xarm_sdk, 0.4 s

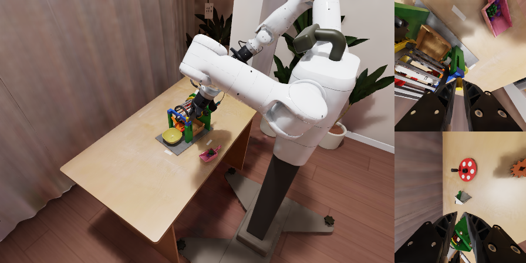R 469 -319 221, 56 36 -75, -76 -14 -64, 17. L 445 100 164, 41 30 -86, -58 82 1, 14. Camera -54 745 856, 41 -59 -69, -82 -57 0
right.set_servo_cartesian([469.5, -318.7, 220.9, -139.6, 11.2, -70.2])
right.set_gripper_position(168)
left.set_servo_cartesian([445.4, 99.8, 164.4, 179.3, 30.4, -145.1])
left.set_gripper_position(137)

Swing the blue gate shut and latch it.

right.set_servo_cartesian([469.2, -318.9, 220.8, -139.6, 11.2, -70.2])
right.set_gripper_position(161)
left.set_servo_cartesian([445.4, 99.7, 159.6, 179.3, 30.5, -145.0])
left.set_gripper_position(0)
